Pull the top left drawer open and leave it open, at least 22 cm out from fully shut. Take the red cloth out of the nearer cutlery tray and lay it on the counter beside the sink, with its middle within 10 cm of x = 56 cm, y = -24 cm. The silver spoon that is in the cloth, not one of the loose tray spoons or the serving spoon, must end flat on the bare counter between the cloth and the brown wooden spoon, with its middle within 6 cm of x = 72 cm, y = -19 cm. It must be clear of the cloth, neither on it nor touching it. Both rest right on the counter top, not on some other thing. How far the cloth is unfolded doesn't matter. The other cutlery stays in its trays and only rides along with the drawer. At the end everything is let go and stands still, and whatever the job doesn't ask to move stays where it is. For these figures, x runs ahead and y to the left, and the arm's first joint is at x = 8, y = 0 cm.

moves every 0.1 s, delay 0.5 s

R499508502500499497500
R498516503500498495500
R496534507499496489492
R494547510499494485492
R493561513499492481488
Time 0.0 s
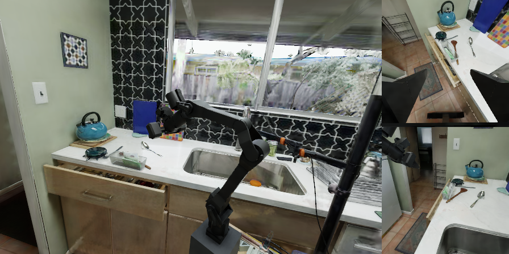C517 R468568428436561547561504579086

R492566514500491479500
R492570514499490477487
R492570514499491477500
R492569514499491478488
R492569515500491478500
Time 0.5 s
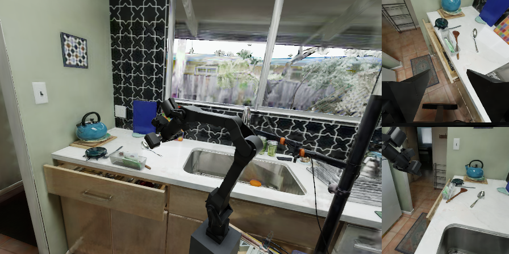C517 R466587431446574540554494584075

R493562514500491480489
R494556512499492482500
R494538508499495487494
R497525506500497492500
R498510504501498497500
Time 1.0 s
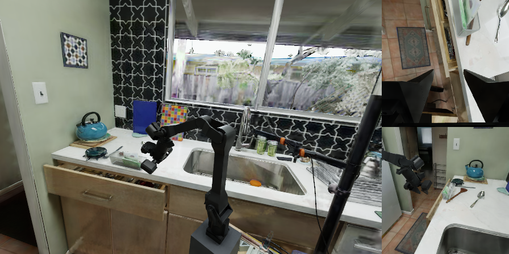C517 R463622438472591531533478592049

R500504502
hold
hold
hold
R499506502
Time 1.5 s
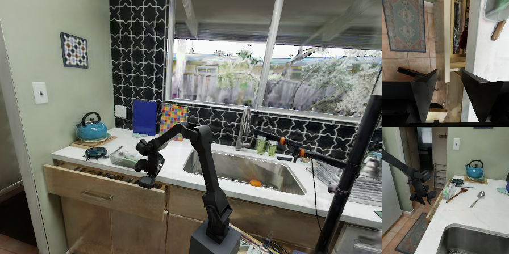C517 R462640441488595529520474594045

R499512503
R498525505500501500500
R497534506
R497534509
R498531509
R498521506
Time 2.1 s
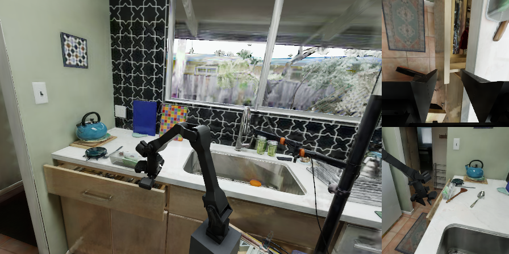C517 R462642442488595529519473594045

R498514504
R498505502500500500492
R500501501500500500492
R499499500500500500485
R499500500499500500489
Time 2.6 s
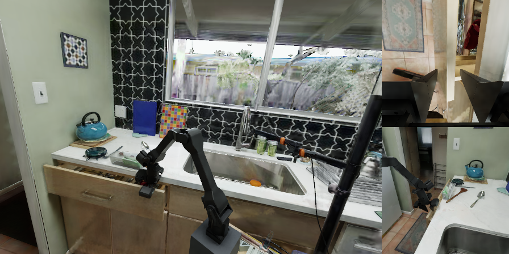C517 R461657446489595530520473594045

R499500500500500500490
hold
hold
hold
hold
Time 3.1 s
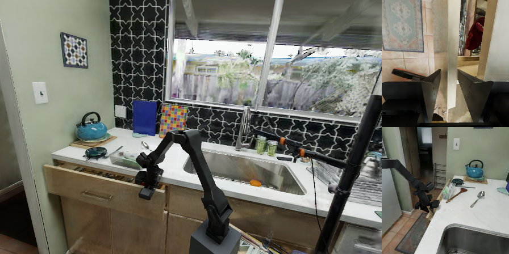C517 R461659446489595529520473594027

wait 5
R499500496
R499500492
R497500485
R496500479
R494500470
R493500464
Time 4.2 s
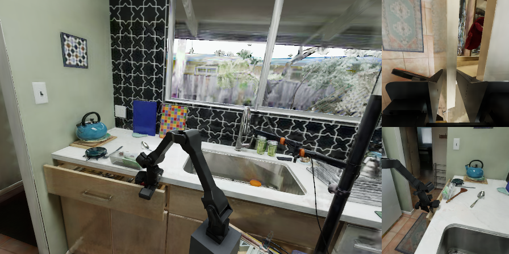C517 R461659446489595530520472594023

R491500457
R490500452
R488499445
R487499440
R487499438
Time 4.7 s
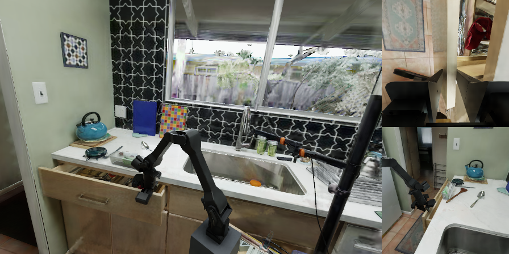C517 R459659437490595531520472594023

R486499437
R486498440
R486498442
R487499449500500501505
R489499455500500501505
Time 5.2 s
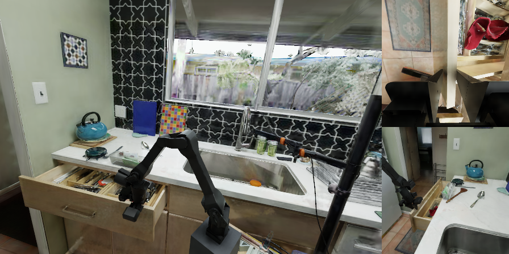C517 R454658411490594531520471594023

R490499463500500501509
R493500468500501500506
R495500477500501500509
R497499482500500500505
R498500490500500499509
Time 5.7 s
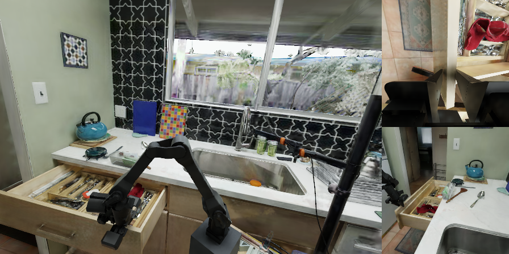C517 R447658382489594531519471594026

R499500495501501499505
R500500500501501500506
hold
hold
hold
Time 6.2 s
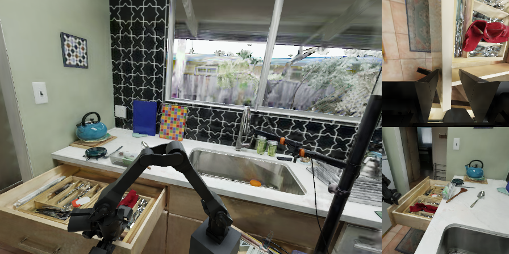C517 R444658369488594531519471594041

hold
hold
hold
hold
hold
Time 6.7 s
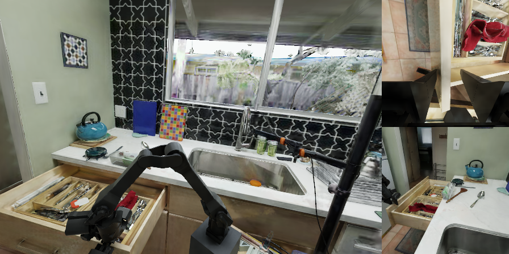C517 R444658368489594532520470593046

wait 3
R501493498
R501486497
R500476503498505502500
R500470508497509503500
R494471527495520508500
R490478543493528511500
R485485558490536514500
R483488564489540516500
R482490567489541516500
R482491566489541516500
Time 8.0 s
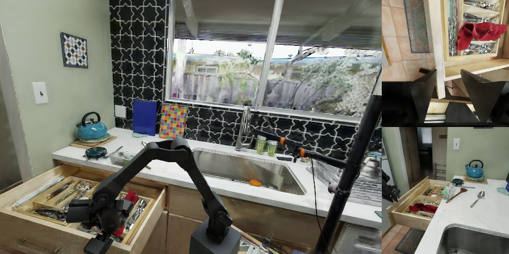C517 R444648371489595531529474592047

R484491561490538515500
R485492557491536514500
R489495540493525509500
R492496526495516506500
R496498511498507503500
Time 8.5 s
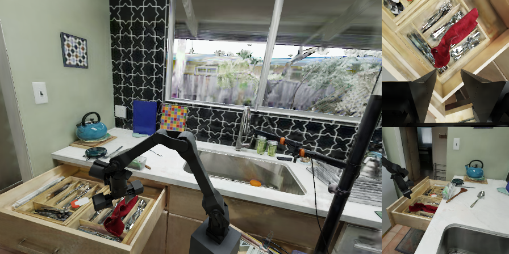C517 R436641400483595525583500556047

R498500503
hold
hold
hold
R499509498495499499500
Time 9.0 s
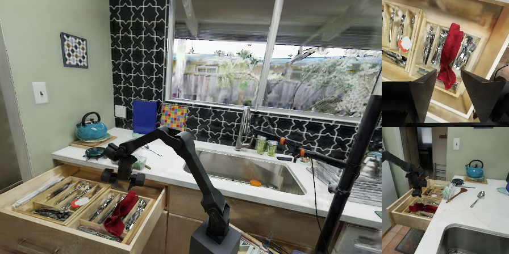C517 R430639421478595523597520512047

R497517496490497498500
R495533493481494497500
R492545491476492497500
R491549490477493497500
R492548490480495497500
R493537492489497499500
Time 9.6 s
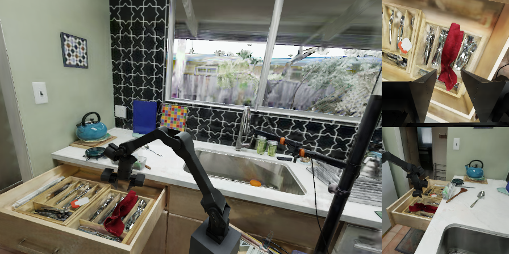C517 R429642421478596517597520511047

R495528494495498500500
R497517496
R498510498
R499504500500500500495
R499502500500500500495
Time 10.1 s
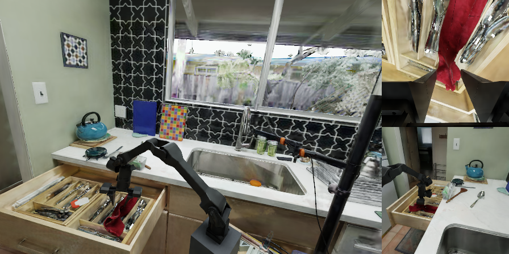C517 R426664416483597481597520513047

R500501500500501500492
R500501499500500500492
R500500500500500500495
R500500500500500500492
R500500500500500500492
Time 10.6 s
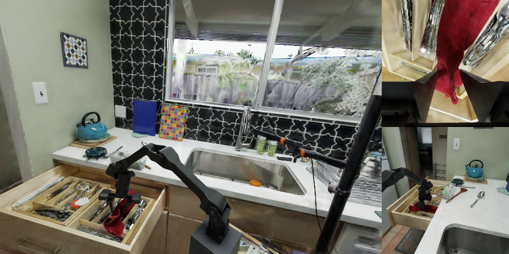C517 R425669415483597481597520514042

R500500499500500500492
R499500500500500500492
R500500500500500500492
R500499501500500500492
R499499501500500500492
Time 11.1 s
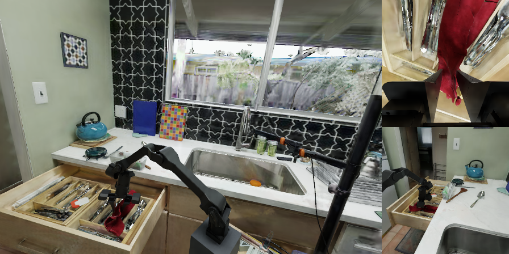C517 R425669415483597481597520514024

R499499500500500500495
R500500500500500500493
R501501500500500500495
R500500499500500500495
R500501500500500500506
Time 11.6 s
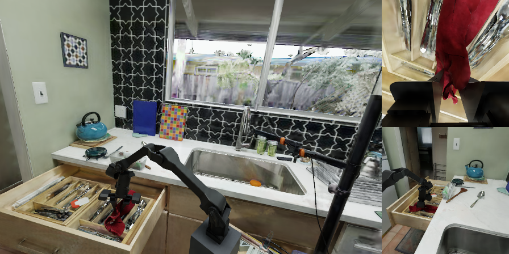C517 R425669415484597481597519514016

hold
hold
hold
hold
hold
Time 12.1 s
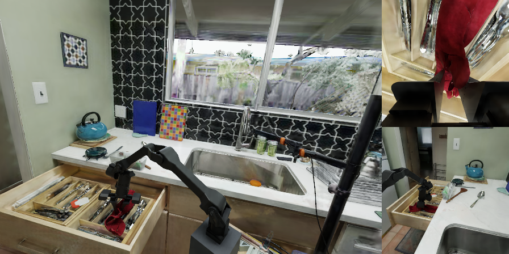C517 R425669415484597481597519513015

hold
R500495498
R501491498
R502480494
R504472491
R507462488502500500500
R510455487503500500500
R517448488507501501500
R522444489511501502500
R528442493516501502500
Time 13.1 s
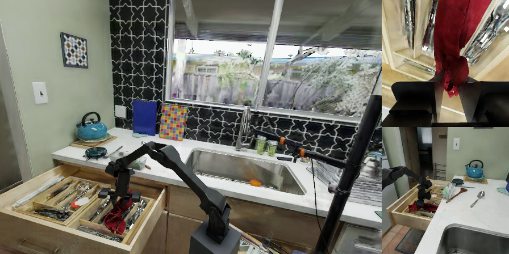C517 R426664413483597481597520514015

R532442496520500503500
R537446502523500503500
R538448507525500504500
R538456516523500503500
R537463524521500503500
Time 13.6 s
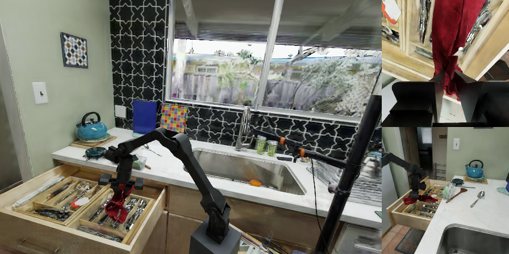C517 R434636408480598496596520517015

R536474537519499502500
R534480545517498501500
R532489555515498501500
R531494560514497501500
R529497564514496501500
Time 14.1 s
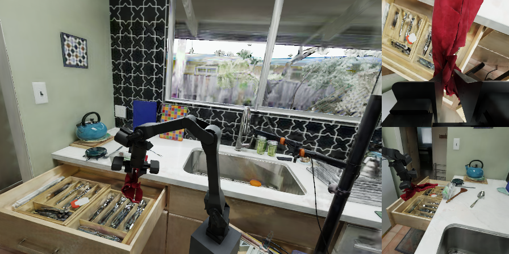C517 R450613412474592530595519525014

R527496563514496500500
R519497563514494501500
R511497563514492501500
R499498562515489502500
R491498562516486502500
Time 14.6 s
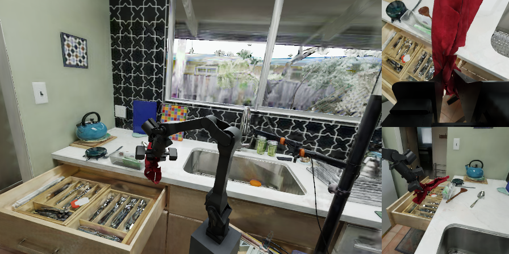C517 R467606441469579553593513535014

R480497562517483502500
R473497562517482502500
R469499558516482502500
R470501554514483501500
R473505546511487501500
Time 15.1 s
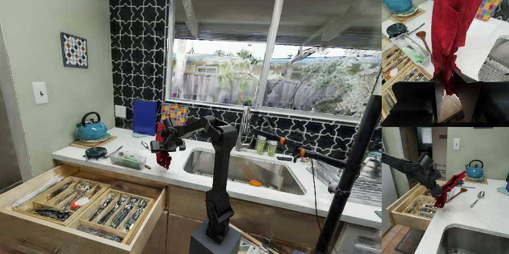C517 R470605470458565564586507550014

R474509539509489501500
R479513530506492501500
R483514523504495501500
R487512514
R490513508
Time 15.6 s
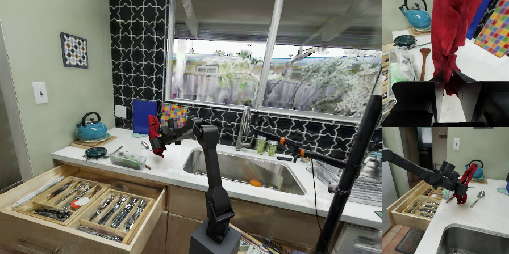C517 R456606499437546562568494573014

R493509504
R496505504
R498501502
hold
hold
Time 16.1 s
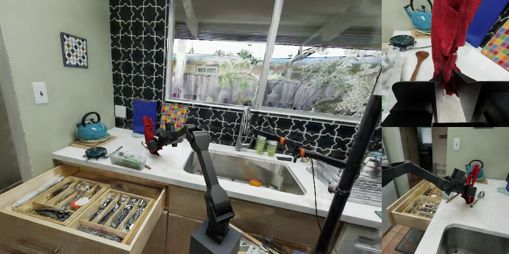C517 R446613511430540559560489579014

hold
R509503488513501509500
R517504475527500517500
R520510469534500522500
R519510470533500522500
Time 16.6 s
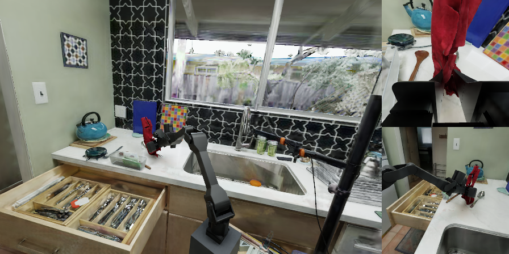C517 R445615512430540559560489579014

R512506481519500513500
R504498493506500504500
R492487511488500491500
R485482521475500484500
R482480526471500481500
R483487523472499482500
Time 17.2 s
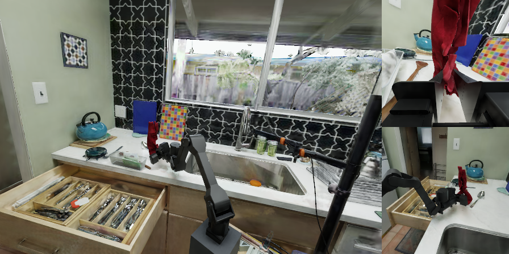C517 R453616501426486566567473570014

R485495520476499484500
R488502517479500486500
R492511512486500491500
R494514507491500494500
R497510503496500497500
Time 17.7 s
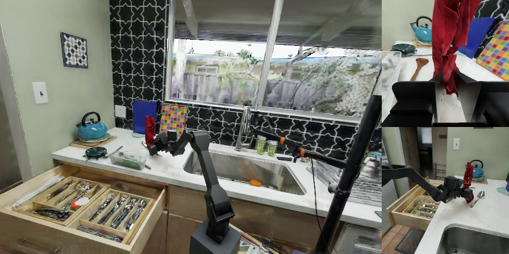C517 R447611510427528563561485578014

R500504501
hold
hold
R498499499
R499500498
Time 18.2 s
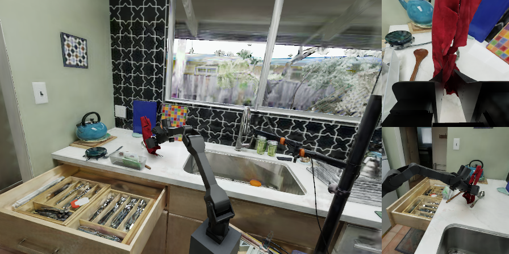C517 R443614515433552554560494580014

R499500499
hold
hold
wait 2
R508500492510500507500
R509499491512500508500
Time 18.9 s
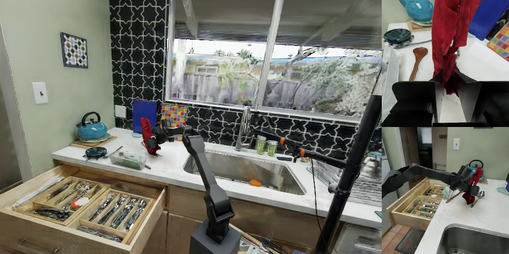C517 R443615515434552554560494580014

R512499483518500514500
R520501479522500521500
R524501475528500529500
R525503480520499526500
R522503485515498522500
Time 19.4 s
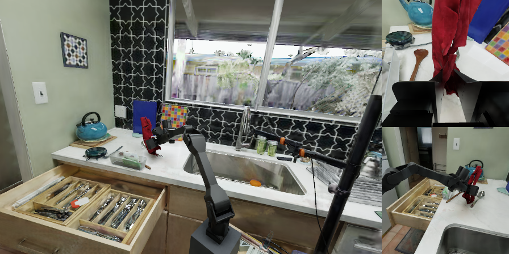C517 R444614514431545557560491580014

R512498492509498514500
R506500496504499507500
R502500499
hold
hold
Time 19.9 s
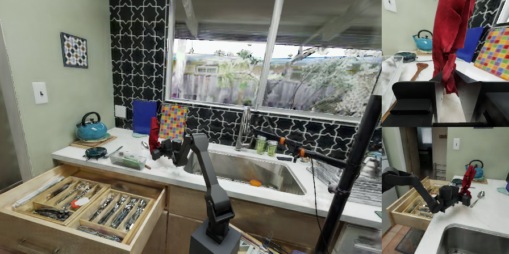C517 R454615505424495565565487575014

hold
R488497511487501487500
R476492522476501474500
R491497504494500491500
R514505482519500515500
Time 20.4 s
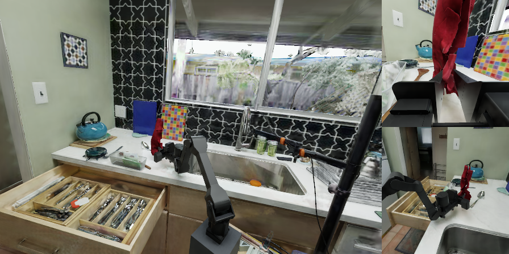C517 R456614503424484563565489575014

R504484495516500509500
R484488515486501482500
R490513507486501487500
R514525480512500511500
R504464497528501515500
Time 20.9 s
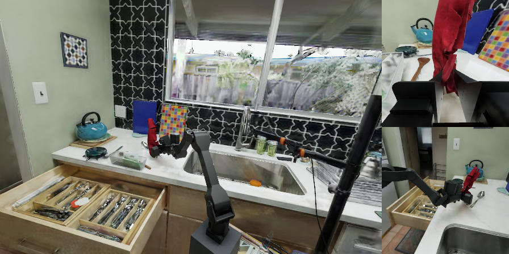C517 R454616505423497564564489576014

R488479508499501490500
R483515515476501479500
R496531502484501488500
R500479504510501505500
R500492503504501502500
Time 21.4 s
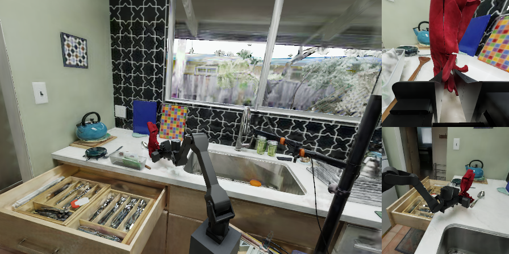C517 R454608503425482563566480573014

hold
hold
hold
hold
hold
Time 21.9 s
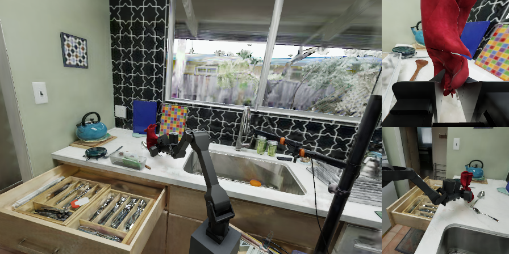C517 R450614507425514565563484576014

hold
R501495499
R502490498
R507484495496501499500
R510480493492503498500
R516480491485507496500
R520481489479511494500
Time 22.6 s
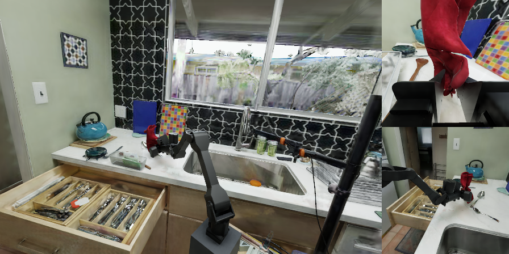C517 R450613507425514565563483576014

R526487487470515491500
R528492485465517490500
R529496484463518489500
R530496485463518489500
R525496486468515490500
